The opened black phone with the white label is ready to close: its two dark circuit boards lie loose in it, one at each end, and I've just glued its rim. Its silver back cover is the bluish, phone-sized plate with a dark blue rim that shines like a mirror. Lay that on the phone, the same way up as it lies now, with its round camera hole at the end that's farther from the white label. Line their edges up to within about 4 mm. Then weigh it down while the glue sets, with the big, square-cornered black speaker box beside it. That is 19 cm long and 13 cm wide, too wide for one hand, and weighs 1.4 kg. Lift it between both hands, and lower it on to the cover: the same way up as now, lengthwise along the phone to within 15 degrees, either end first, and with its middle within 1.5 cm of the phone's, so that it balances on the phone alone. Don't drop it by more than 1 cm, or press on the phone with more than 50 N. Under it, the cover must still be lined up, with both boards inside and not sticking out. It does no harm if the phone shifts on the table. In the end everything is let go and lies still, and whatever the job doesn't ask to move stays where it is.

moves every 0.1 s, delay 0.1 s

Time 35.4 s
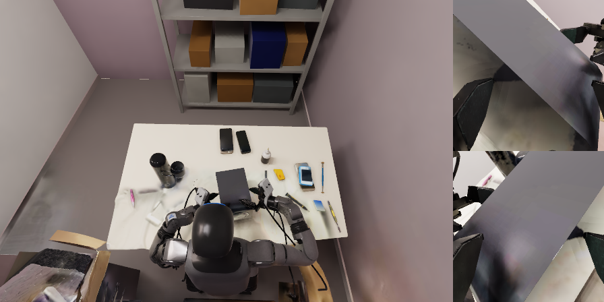C561 R520756338416536540553547571082e572736279 L499757335582528549556448435082e436760284

R510502503 L493501500
R515494503 L490493497501502498500
R518485504501500499500 L488484497502503497500
R522475505502501499500 L484476496503504495500
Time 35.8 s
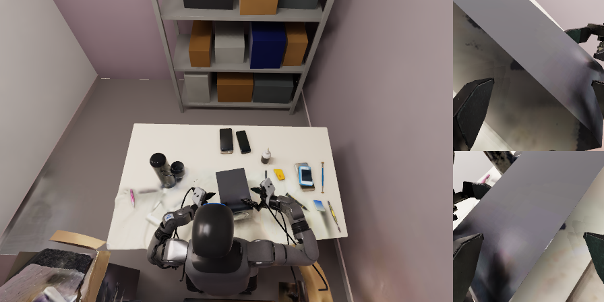C561 R524755339416537540554546571082e573733279 L494755335582528550557450435082e433758283

R523471505 L482472495504505494500
R522471505502501501500 L482474495503505494500
R520475504 L485477496503504495500
R512483503 L491487498501502496500
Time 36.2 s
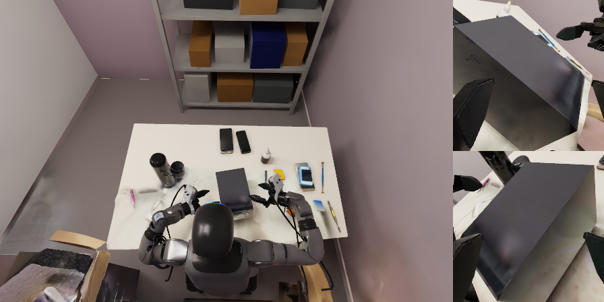C561 R530747340417537541554544571082e574728279 L489747334586521547551451429082e428754282

R506490502 L496495499
R502495501
R502496502
R502496502 L501502500
